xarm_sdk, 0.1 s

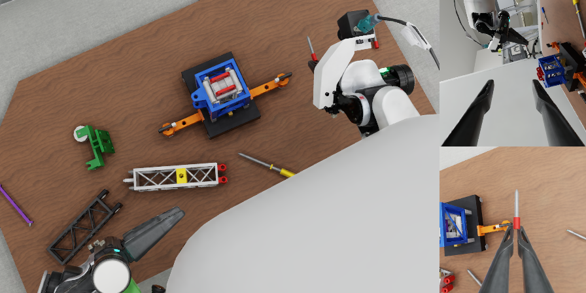R 304 -182 124, 68 3 -73, -21 -95 -23, 5. L 197 86 165, 16 -98 -8, 25 11 -96, 40. Camera 151 45 817, 15 -8 -99, -45 -89 0
right.set_servo_cartesian([303.9, -182.2, 124.0, -162.6, -39.9, -23.9])
right.set_gripper_position(112)
left.set_servo_cartesian([196.9, 85.7, 165.3, -94.5, 15.4, -172.0])
left.set_gripper_position(825)

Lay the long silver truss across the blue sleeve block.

right.set_servo_cartesian([300.1, -172.6, 127.0, -161.5, -39.5, -23.6])
right.set_gripper_position(0)
left.set_servo_cartesian([200.0, 85.8, 163.8, -97.6, 22.2, -179.0])
left.set_gripper_position(843)
